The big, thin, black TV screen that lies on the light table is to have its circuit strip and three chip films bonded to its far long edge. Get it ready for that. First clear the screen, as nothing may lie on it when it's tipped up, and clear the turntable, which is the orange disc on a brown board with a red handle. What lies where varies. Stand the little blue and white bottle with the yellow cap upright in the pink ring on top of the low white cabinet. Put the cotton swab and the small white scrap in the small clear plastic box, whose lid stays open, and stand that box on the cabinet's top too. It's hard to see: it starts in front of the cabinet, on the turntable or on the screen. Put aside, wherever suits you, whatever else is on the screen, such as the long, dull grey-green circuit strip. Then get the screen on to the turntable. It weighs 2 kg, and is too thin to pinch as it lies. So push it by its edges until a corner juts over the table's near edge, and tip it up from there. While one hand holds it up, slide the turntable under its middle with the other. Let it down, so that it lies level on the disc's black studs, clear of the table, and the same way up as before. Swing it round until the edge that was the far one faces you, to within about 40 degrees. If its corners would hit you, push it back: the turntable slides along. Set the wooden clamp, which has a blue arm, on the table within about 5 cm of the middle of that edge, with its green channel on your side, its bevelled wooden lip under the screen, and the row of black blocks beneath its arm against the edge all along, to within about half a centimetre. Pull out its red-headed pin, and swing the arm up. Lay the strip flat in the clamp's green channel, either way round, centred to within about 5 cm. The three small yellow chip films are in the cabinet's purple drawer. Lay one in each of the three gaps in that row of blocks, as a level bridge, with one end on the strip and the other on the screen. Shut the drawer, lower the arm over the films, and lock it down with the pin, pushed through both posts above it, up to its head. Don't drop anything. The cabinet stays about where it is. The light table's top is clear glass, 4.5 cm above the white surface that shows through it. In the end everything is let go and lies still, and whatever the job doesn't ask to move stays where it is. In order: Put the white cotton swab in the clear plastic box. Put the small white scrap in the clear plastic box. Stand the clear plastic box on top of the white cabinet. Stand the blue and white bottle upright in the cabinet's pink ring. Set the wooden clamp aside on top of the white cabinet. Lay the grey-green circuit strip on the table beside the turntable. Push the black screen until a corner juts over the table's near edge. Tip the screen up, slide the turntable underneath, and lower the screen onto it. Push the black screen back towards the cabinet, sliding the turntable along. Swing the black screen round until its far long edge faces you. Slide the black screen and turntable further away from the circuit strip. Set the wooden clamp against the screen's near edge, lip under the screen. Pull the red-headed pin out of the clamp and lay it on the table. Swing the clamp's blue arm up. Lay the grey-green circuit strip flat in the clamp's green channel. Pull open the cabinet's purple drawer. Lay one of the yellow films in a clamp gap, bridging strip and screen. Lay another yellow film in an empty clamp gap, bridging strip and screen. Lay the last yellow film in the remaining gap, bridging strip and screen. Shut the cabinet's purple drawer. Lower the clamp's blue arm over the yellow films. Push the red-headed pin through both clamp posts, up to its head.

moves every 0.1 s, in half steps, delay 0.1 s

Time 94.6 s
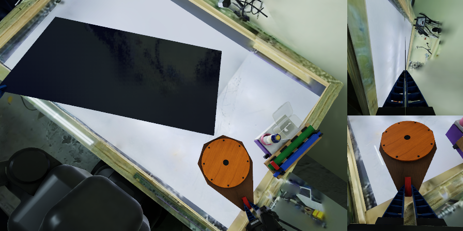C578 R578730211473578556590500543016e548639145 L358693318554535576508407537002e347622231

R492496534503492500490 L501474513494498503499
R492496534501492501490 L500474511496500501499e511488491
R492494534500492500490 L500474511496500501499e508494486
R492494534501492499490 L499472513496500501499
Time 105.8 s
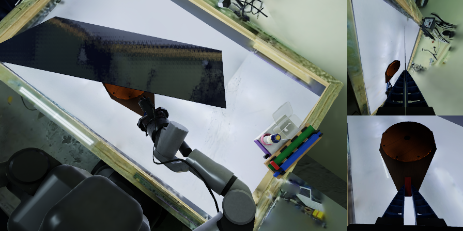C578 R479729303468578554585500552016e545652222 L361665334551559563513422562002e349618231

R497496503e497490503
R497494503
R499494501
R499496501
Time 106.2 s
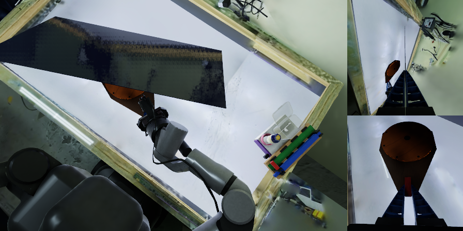C578 R479729303467578554585500552016e545651222 L361665334551559563513422562002e349618231

R500496503
R500496503
R500496503
R500496503
R500496503
R500496503
R500498503500500500519
R500500503500500500519
R501502501500500500515
hold
R508484486
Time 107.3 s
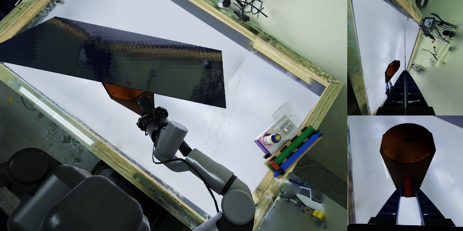C578 R479729304467577554585500552033e545650221 L361665334551559563513422562002e349618231

R517466474
R541462453
R559472435
R572486422
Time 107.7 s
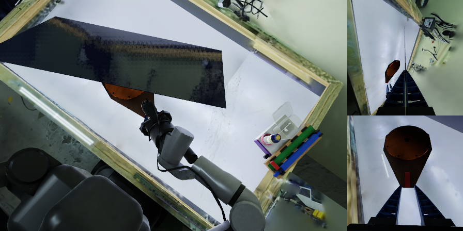C578 R484723297467577554585500553033e549646214 L361665334551559563513422562002e349618231

R575496419
R577502416
R577502416
R579500418496500499500
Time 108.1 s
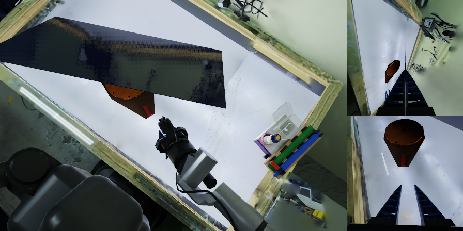C578 R498721281467577555585499553033e556642193 L361665334551559563513422562002e349618231

R580500422494498497500
R586500430493492496500
R590502434489484494500
R599498443484478490466
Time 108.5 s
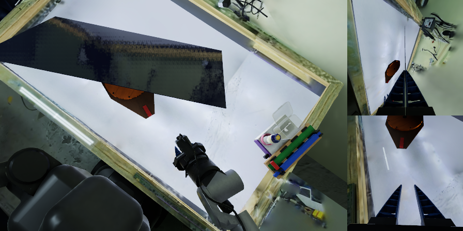C578 R514720266465580549580498560033e557640174 L361665334551559563513422562002e349618231

R600498447484474487466
R593496454484474487480
R587498454486476489500
R565498469489482492500
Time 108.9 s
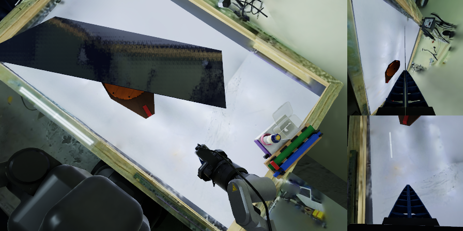C578 R534720255465588533566498575000e557640169 L361665334551559563513422562002e349618231

R547500476491488494500
R520500489496494499500
R504500496
R497502497
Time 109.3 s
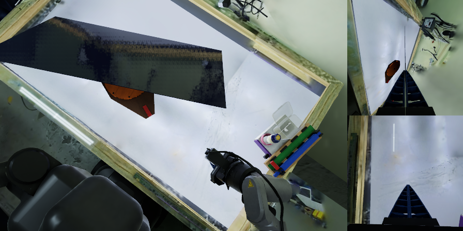C578 R542719251466590526560499580000e557640170 L361665334551559563513422562002e349618231

R497502497
R497502497
R499502496
R499502496
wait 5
L500510494503500500499
L499518487506500500499
L497524483507500499499
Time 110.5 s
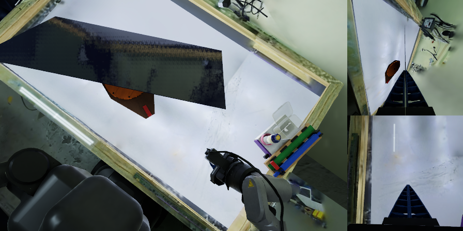C578 R542720251466590526560500580000e557640170 L361666333551558564513422561002e349619230

L497524483507500499499
L497526483508500497499
L499524484508500497499
L500520486507500499499
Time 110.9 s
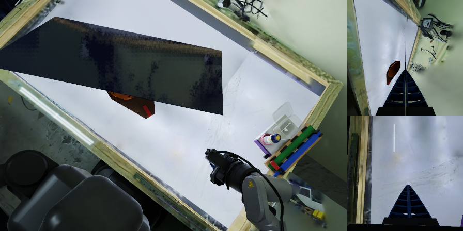C578 R542720251466590526560500580000e557640170 L360671330552554567512418556002e348624225

L501518487507502499499
L500522486507502499499
L500526486507502499499
L503526486507502499499
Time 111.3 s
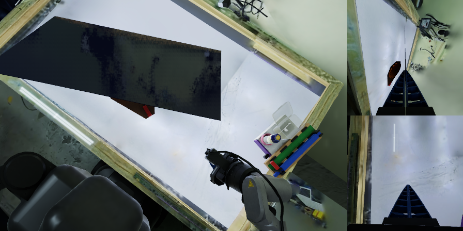C578 R542720251466590526560500580000e557640170 L359675327552550569511416552002e347628220

L503526486507500499499
L503526486508502497499
L504522487507502499499
L504520487506502497499
